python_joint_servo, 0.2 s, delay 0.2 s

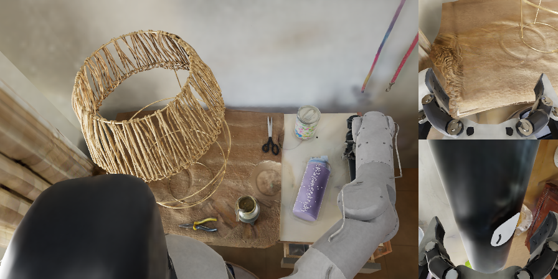R joints 3 -45 -44 -36 19 -8 60, 516 -571 50, 11 -18 -98, -3 -98 18, 125. L joints 155 -84 -120 -130 66 -35 2, 247 343 140, 93 -25 -28, -25 -97 4, 126. Camera 2 -198 1086, 49 16 -86, 8 -99 -14
right.servo_j([0.049, -0.783, -0.776, -0.634, 0.337, -0.140, 1.054])
right.gripper.move(0.125)
left.servo_j([2.705, -1.467, -2.101, -2.267, 1.156, -0.610, 0.041])
left.gripper.move(0.126)

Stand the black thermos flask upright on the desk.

right.servo_j([-0.001, -0.800, -0.767, -0.585, 0.350, -0.159, 1.027])
right.gripper.move(0.126)
